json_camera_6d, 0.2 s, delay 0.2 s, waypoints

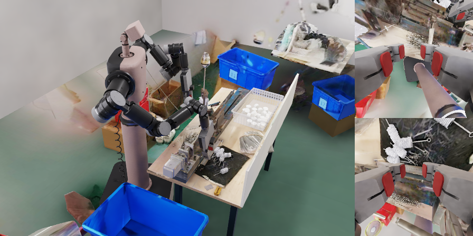R 200 222 1950, 16 63 76, -40 74 -54, 54. L 83 -61 2101, 13 90 42, -25 44 -86, 51. Camera 1346, 0 -83 -56
{"right": {"position": [0.200, 0.222, 1.950], "rotation": [0.903, 0.218, -0.370, -0.399, 0.744, -0.536], "gripper": 0.054}, "left": {"position": [0.083, -0.061, 2.101], "rotation": [0.961, -0.008, -0.277, -0.246, 0.438, -0.865], "gripper": 0.051}}

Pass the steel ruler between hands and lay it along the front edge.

{"right": {"position": [0.199, 0.228, 1.954], "rotation": [0.902, 0.211, -0.376, -0.398, 0.743, -0.538], "gripper": 0.054}, "left": {"position": [0.083, -0.060, 2.101], "rotation": [0.960, -0.005, -0.278, -0.248, 0.438, -0.864], "gripper": 0.056}}
